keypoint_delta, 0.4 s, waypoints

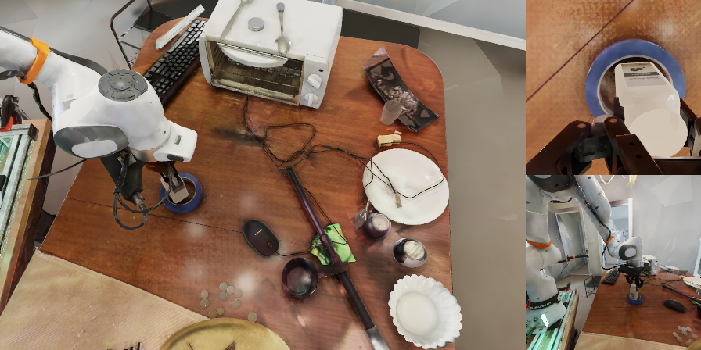R -225 744 359, -2 100 -1, -58 0 82, 42. Camera 836, 0 89 45, 100 0 0

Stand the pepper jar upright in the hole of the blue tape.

R503512502480499535526499471
